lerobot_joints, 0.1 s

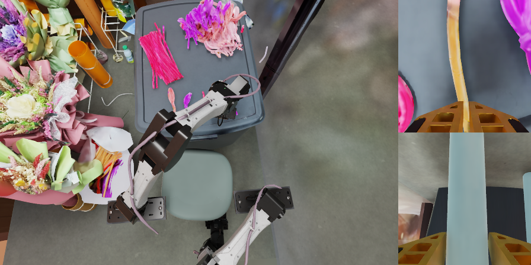R joints 131 178 72 -25 30 -35, -29 -75 -286, 75 -9 -66, 7 100 -6, 35. L joints -48 132 104 -50 -9 -33, 352 -112 20, 26 -4 -97, -23 -97 -2, 3. Camera 2 -2 822, 32 -2 -95, -8 -100 -1
{"right_j1.pos": 131.3, "right_j2.pos": 177.7, "right_j3.pos": 72.2, "right_j4.pos": -25.3, "right_j5.pos": 30.4, "right_j6.pos": -34.8, "right_grip.pos": 37, "left_j1.pos": -47.6, "left_j2.pos": 132.4, "left_j3.pos": 104.0, "left_j4.pos": -50.0, "left_j5.pos": -8.8, "left_j6.pos": -33.0, "left_grip.pos": 3}

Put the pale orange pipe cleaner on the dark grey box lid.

{"right_j1.pos": 131.4, "right_j2.pos": 177.5, "right_j3.pos": 72.1, "right_j4.pos": -25.4, "right_j5.pos": 30.1, "right_j6.pos": -34.7, "right_grip.pos": 78, "left_j1.pos": -47.5, "left_j2.pos": 132.4, "left_j3.pos": 104.0, "left_j4.pos": -50.0, "left_j5.pos": -8.8, "left_j6.pos": -33.0, "left_grip.pos": 43}
